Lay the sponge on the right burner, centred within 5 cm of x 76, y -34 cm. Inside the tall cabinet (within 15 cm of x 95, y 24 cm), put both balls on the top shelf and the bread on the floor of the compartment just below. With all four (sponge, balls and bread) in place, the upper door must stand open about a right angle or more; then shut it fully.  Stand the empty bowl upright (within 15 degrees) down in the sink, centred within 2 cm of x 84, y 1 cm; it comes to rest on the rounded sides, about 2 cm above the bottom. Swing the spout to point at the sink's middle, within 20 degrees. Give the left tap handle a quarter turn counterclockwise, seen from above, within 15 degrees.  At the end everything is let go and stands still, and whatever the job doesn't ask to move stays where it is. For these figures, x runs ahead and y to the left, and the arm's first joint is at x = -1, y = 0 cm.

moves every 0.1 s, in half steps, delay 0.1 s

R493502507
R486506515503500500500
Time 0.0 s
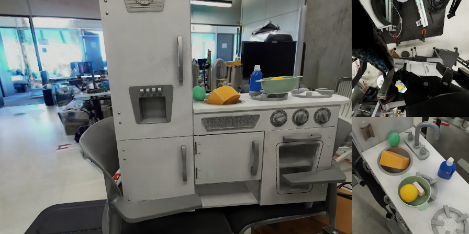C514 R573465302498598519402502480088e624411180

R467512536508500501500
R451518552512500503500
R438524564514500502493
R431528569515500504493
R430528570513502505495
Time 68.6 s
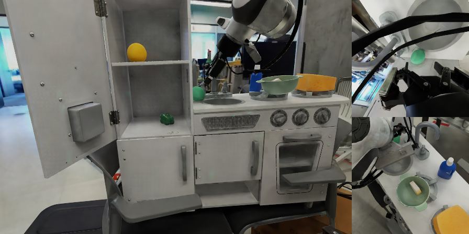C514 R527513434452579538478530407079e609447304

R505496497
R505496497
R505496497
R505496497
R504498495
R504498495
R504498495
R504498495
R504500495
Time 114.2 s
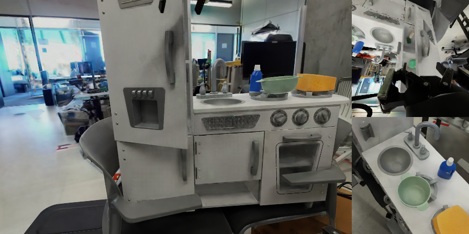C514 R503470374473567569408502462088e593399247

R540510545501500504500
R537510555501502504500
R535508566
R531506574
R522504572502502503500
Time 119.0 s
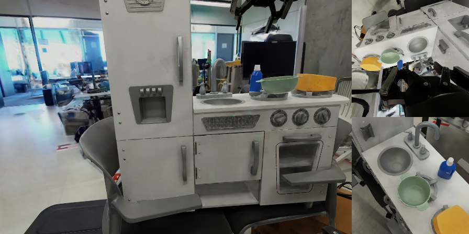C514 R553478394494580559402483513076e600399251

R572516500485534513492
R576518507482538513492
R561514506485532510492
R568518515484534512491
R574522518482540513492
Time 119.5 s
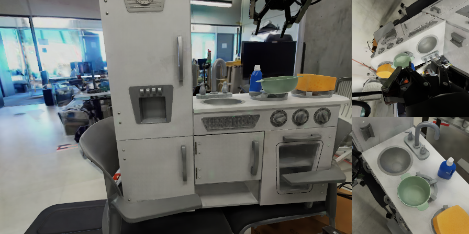C514 R567481395499586550409478535061e601399253

R560520516485532510495
R570520521485536510492
R575524522484540512492
R562518517487534509494
R570520521484536509492
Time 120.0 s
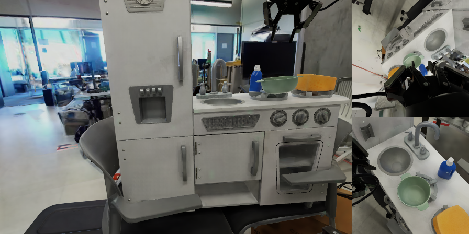C514 R578485398501591541419477554046e600401258

R575522522483540510492
R562518517486534508495
R571520523484538509492
R572526525483540510492
R558520520486534508494
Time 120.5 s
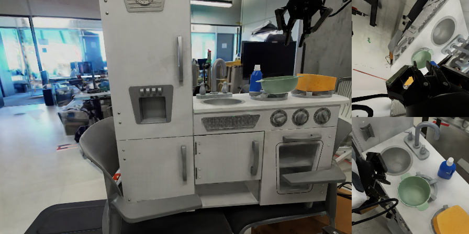C514 R589488401502595531432478570033e600404264

R551532523491526504500
R537540520494520502500
R529544516496516501500
R525542514497514500500
R521536512500512500500
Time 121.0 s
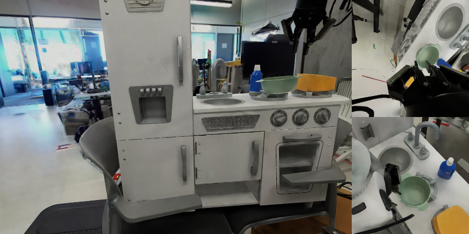C514 R596494405502597525440481577030e599408270

R515528511501510502500
R515522511503510500500
R514518509503508500500
R514512509504508499500
R514512509504508499500
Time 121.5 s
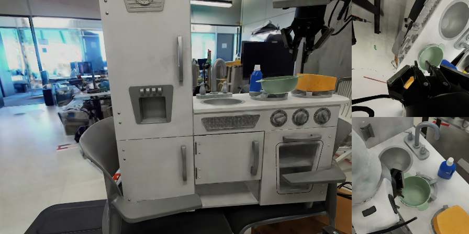C514 R596500406502597524441482579030e598410273

R513514511504508499500
R513512508503508500500
R513510508503508500500
R513504508504508502500
R512502506506506501500
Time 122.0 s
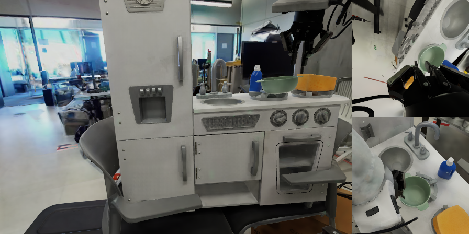C514 R596502407503597524441482579030e597411274

R511500505506506501500
R512500503504506499500
R511500502503506500500
R513500501503506500500
R513500501503506500500
R513500501503506500500
R513500501503506500500
R511500502503506500500
R511500502503506500500
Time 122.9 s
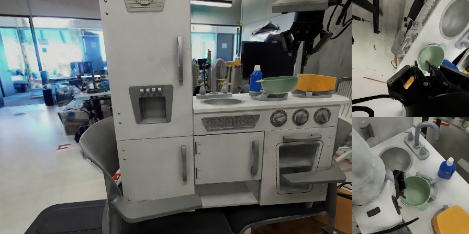C514 R597502407502597524442482579030e597411275

R507502500
R504502499
hold
hold
hold
R503502498
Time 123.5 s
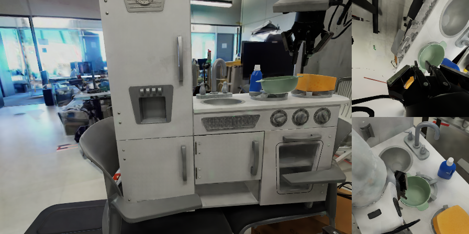C514 R598502408503597525443481580030e598411275

R502502496
R502502496
R502502496
R502500496
R502500496
R502500496
R502498496
R502504499
R503508500
R503518505
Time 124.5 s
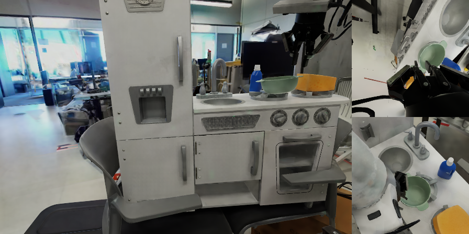C514 R598502408503597525444480580030e598411275

R503528510
R503540515
R501546519
R500538517
R499532516
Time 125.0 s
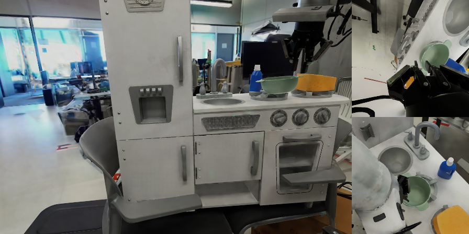C514 R599507409503597525444481581030e597412277

R499526516
R496520515
R496516515
R496514515
R496514515
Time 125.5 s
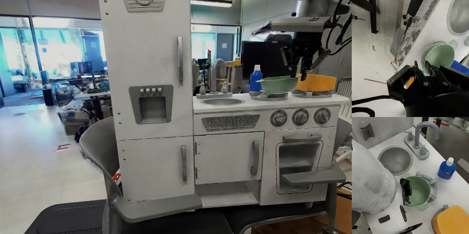C514 R599513410504597525445481581030e597415280

R497514517
R497512517
R497510517
R498506514
R497502512
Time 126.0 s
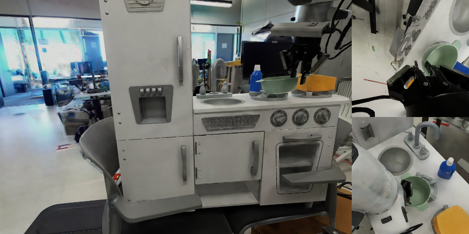C514 R599516410504597525445481581030e596416281

R497500512
R497498512
R497496512500496500470
R497496512500496500470
R495498511500496500474
